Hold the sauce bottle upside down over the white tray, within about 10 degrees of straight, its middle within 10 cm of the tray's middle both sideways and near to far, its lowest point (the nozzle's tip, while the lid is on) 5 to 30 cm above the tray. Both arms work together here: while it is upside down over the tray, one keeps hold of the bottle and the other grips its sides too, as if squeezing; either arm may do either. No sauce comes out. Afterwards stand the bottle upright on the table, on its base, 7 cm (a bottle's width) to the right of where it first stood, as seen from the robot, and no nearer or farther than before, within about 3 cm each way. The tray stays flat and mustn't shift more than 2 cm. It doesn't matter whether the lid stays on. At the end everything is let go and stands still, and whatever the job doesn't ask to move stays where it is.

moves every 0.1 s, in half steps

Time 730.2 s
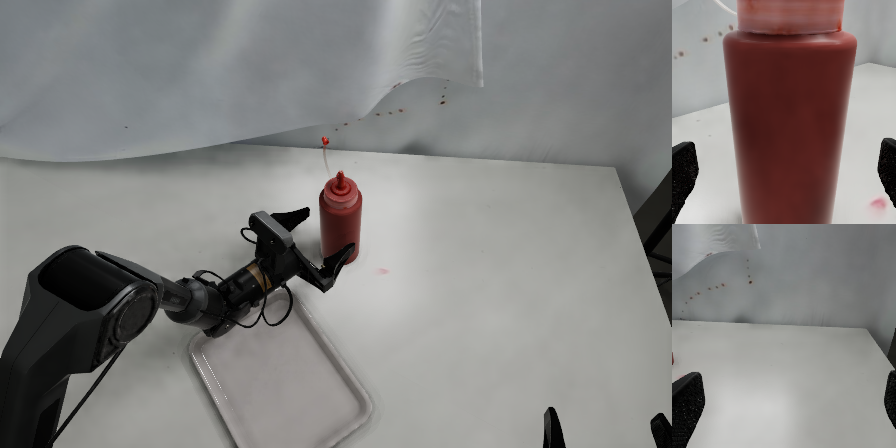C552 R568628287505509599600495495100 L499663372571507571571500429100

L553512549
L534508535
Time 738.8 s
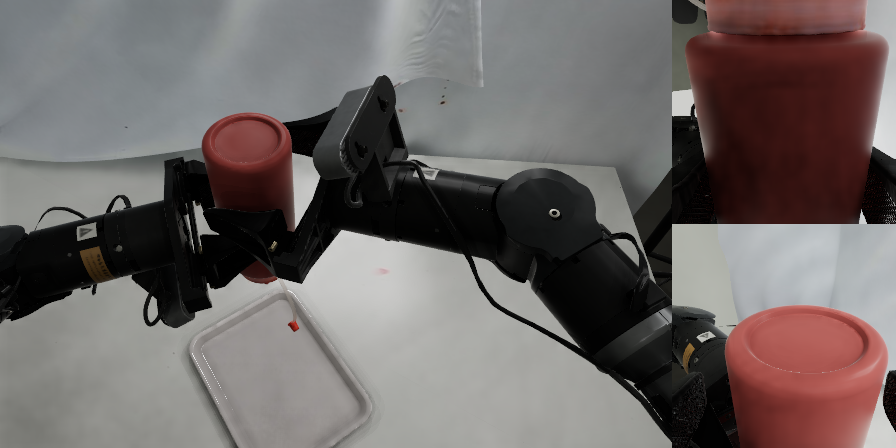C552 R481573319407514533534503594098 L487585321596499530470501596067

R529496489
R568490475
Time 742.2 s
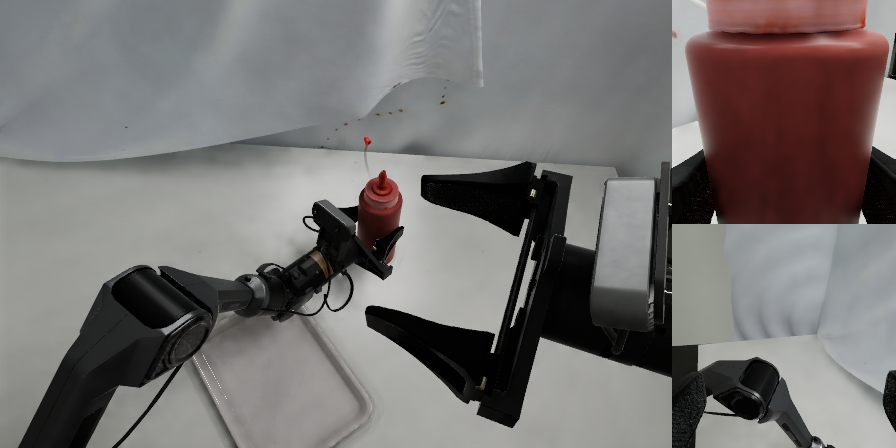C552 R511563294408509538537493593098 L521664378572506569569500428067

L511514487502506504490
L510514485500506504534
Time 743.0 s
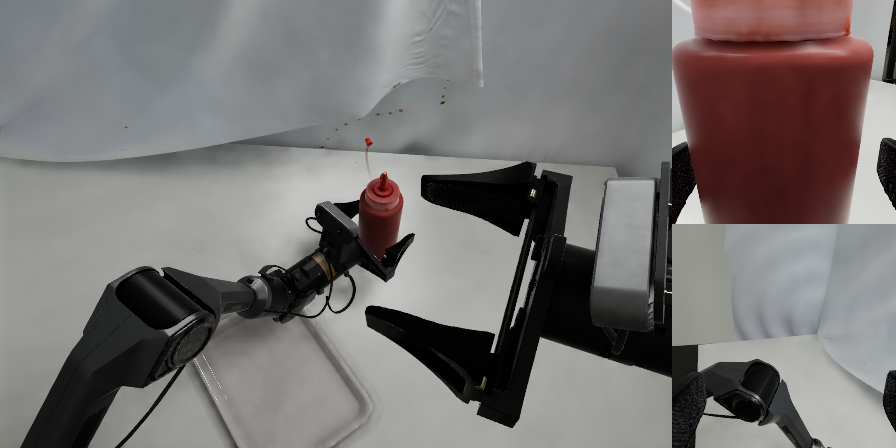C552 R511563294408509538537493593098 L522663377573504568568500427099

L490512485496502504500
L480508480495500507500
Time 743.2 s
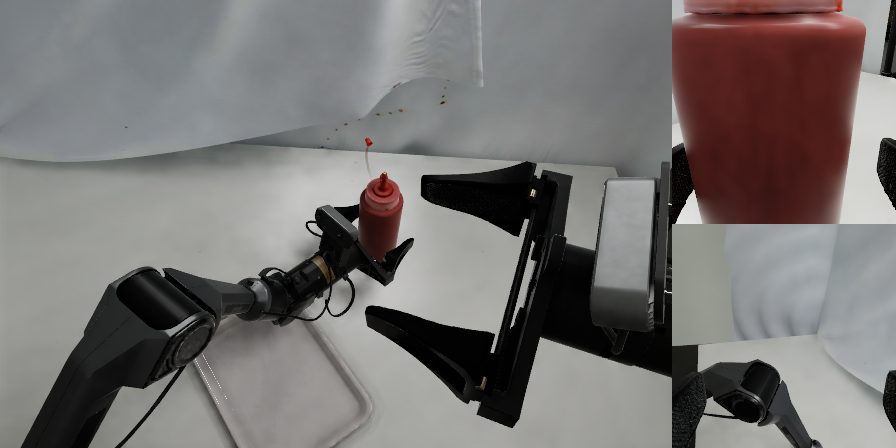C552 R511563294408509538537493593098 L522666375573507567568500426099

L456488461495500507500
L436460449496500504500
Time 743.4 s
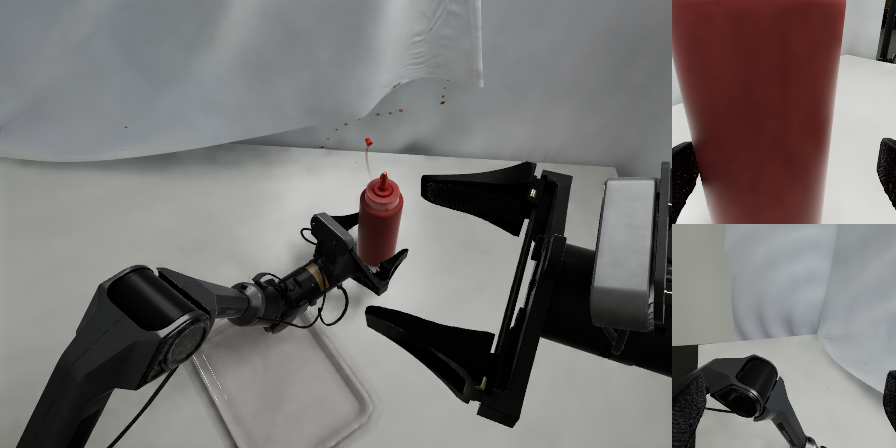C552 R511563294408509538537493593098 L520667372574511567567500426099

L427434441
L424420446504498500500
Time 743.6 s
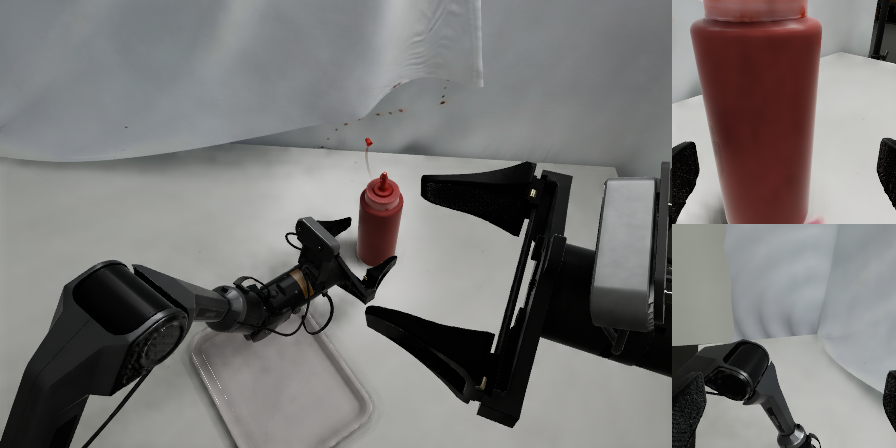C552 R511563294408509538537493593098 L515664366574514566567500425099

L442428462
L459442476
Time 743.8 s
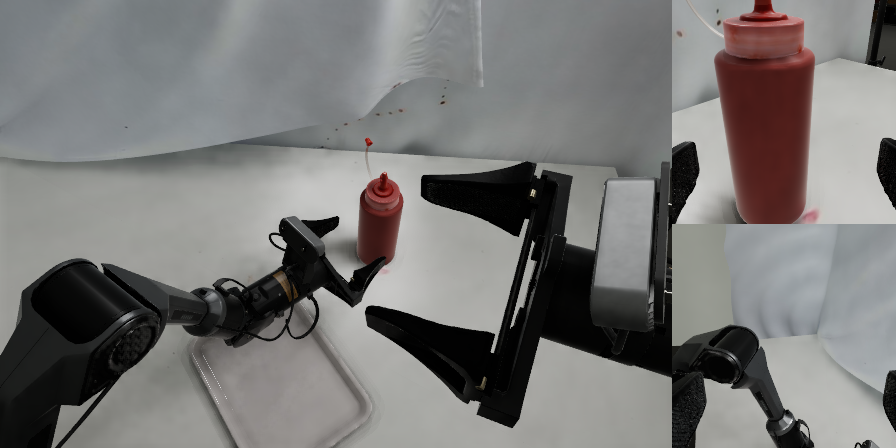C552 R511563294408509538537493593098 L509657361574513566567500426099

L477462492
L486476500
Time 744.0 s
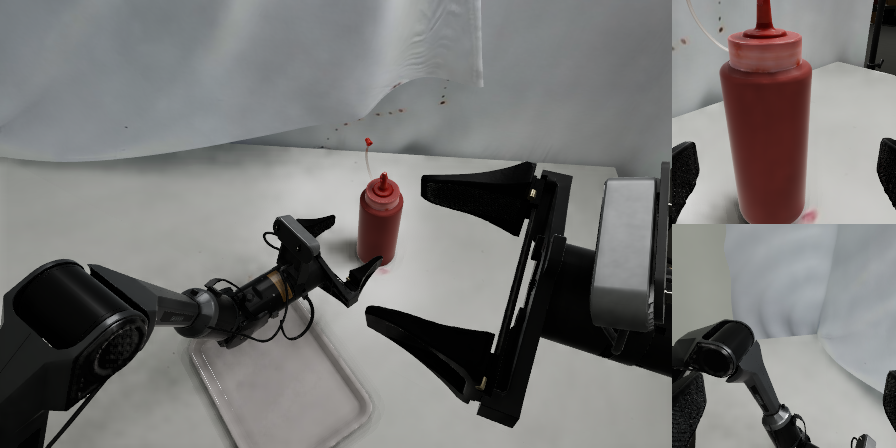C552 R511563294408509538537493593098 L508655360574513566567500426099

L490484503
L490486505
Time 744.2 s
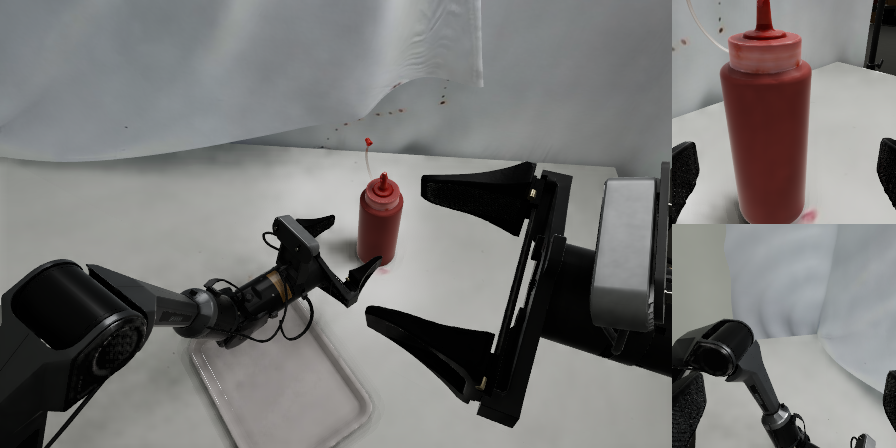C552 R511563294408509538537493593098 L508655360574513566567500426099

L490486505
L491486507
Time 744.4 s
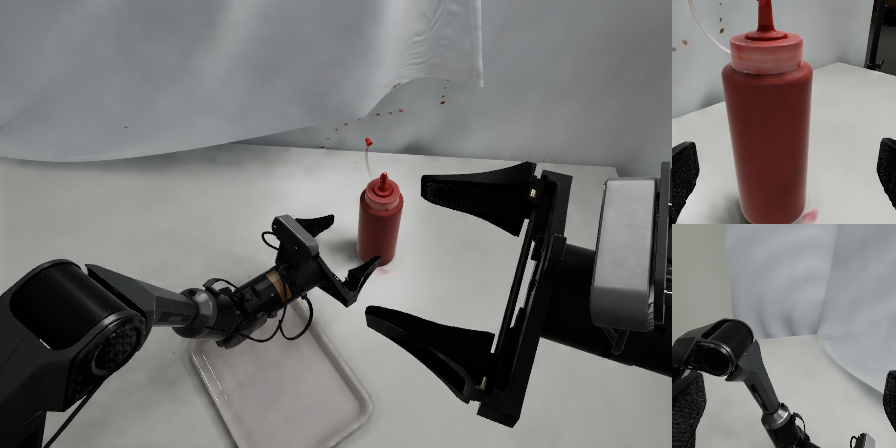C552 R511563294408509538537493593098 L507654360574513567567500426099

L492488505
L496492502
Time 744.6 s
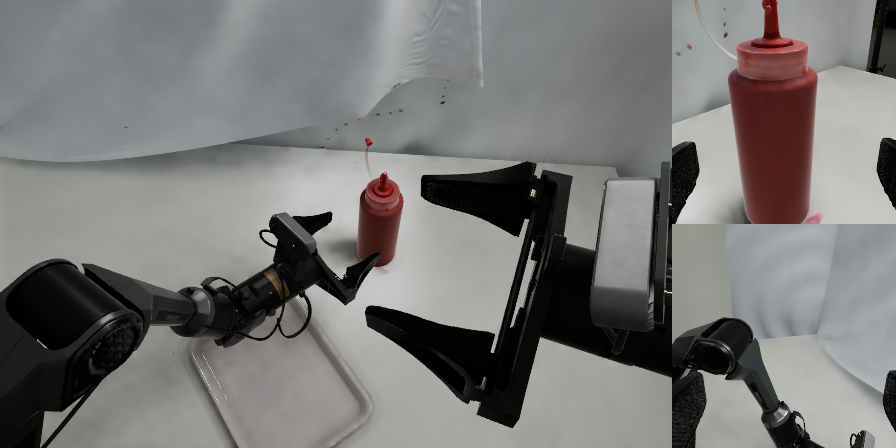C552 R511563294408509538537493593098 L507654361573512567567501426099

L498496500
hold
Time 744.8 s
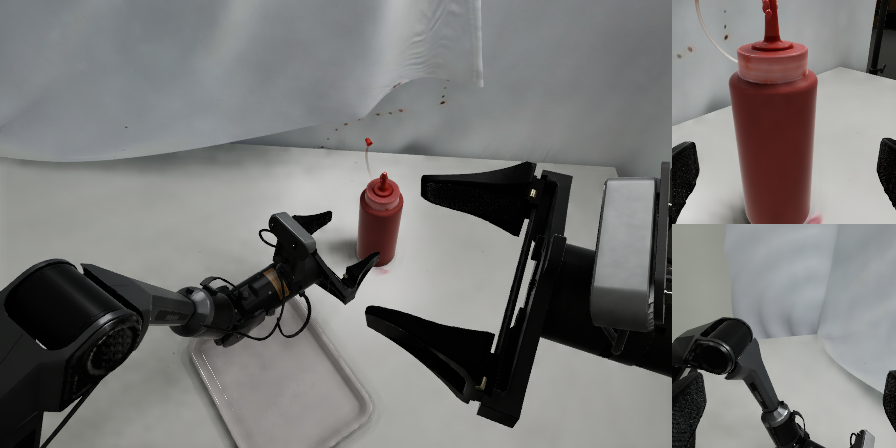C552 R511563294408509538537493593098 L507653361573511567567501426099

hold
hold
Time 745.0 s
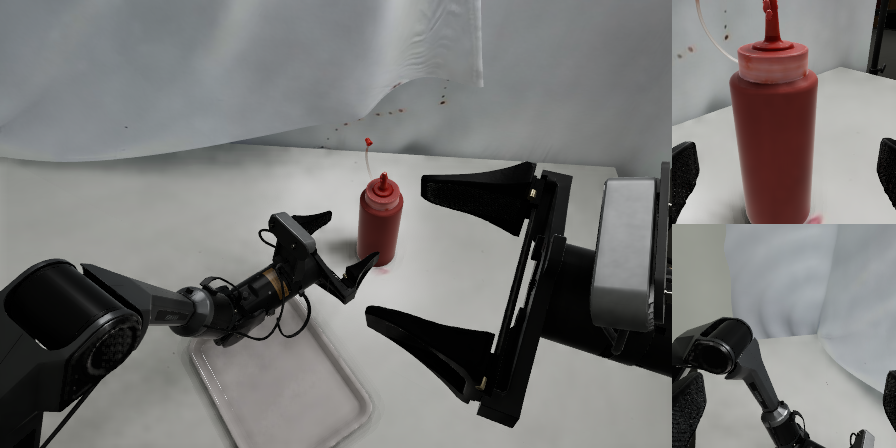C552 R511563294408509538537493593098 L507653361573511567567501426099

hold
hold
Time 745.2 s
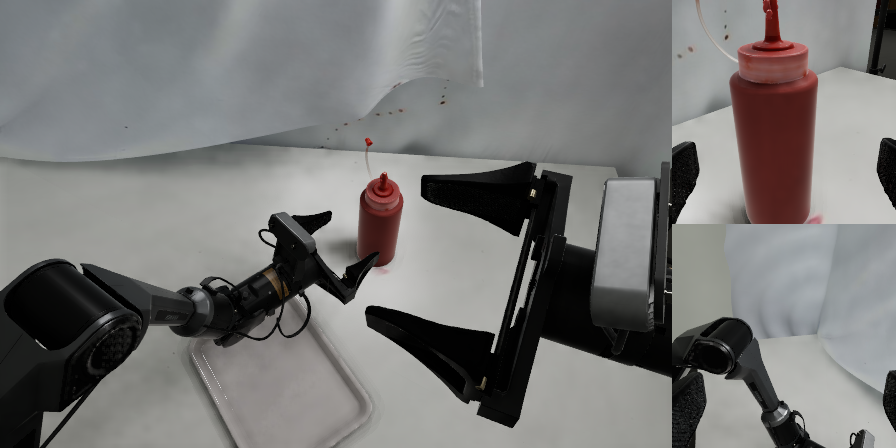C552 R511563294408509538537493593098 L507653361573511567567501426099

hold
hold
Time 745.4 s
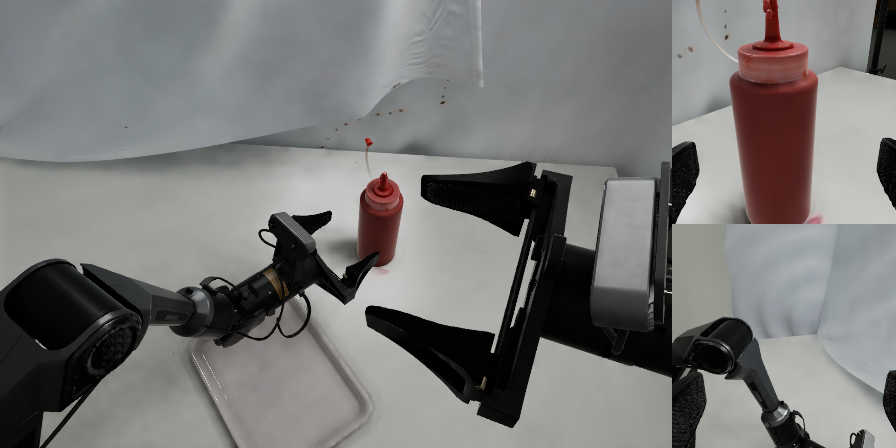C552 R511563294408509538537493593098 L507653361573511567567501426099

hold
hold
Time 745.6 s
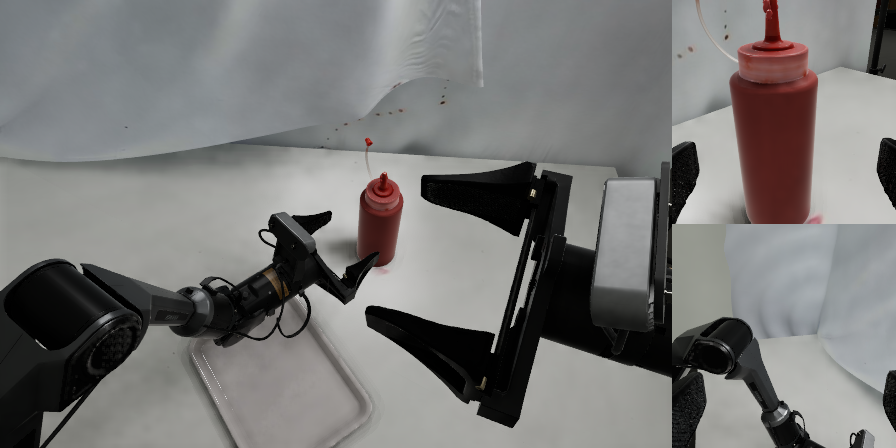C552 R511563294408509538537493593098 L507653361573511567567501426099

hold
hold
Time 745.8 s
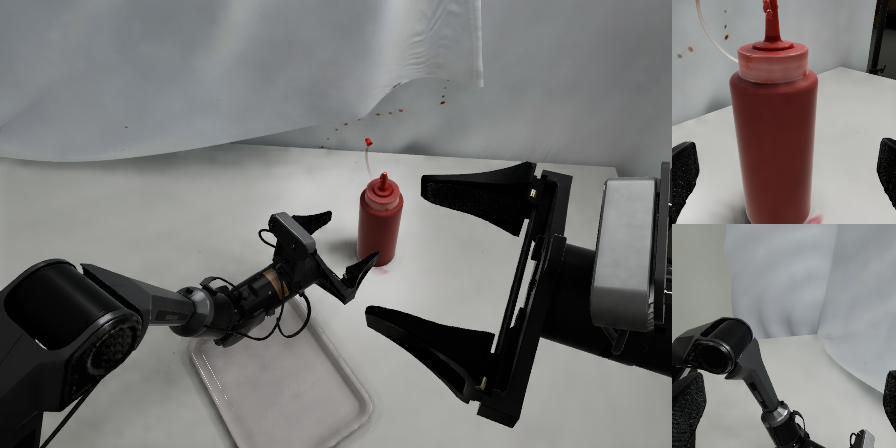C552 R511563294408509538537493593098 L507653361573511567567501426099

done
